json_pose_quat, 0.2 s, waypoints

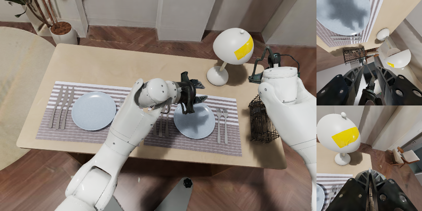R 613 -454 294, 67 -44 -59, -16 -87 46, 4. L 554 -217 230, 37 -82 -44, 91 21 36, 28. Camera 148 9 849, 48 -7 -88, 1 -100 9
{"right": {"position": [0.613, -0.454, 0.294], "rotation": [0.252, 0.893, 0.013, 0.373], "gripper": 0.004}, "left": {"position": [0.554, -0.217, 0.230], "rotation": [0.495, 0.599, 0.600, -0.191], "gripper": 0.028}}

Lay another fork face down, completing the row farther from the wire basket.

{"right": {"position": [0.602, -0.424, 0.314], "rotation": [0.219, 0.890, 0.016, 0.399], "gripper": 0.000}, "left": {"position": [0.556, -0.223, 0.228], "rotation": [0.493, 0.605, 0.596, -0.188]}}
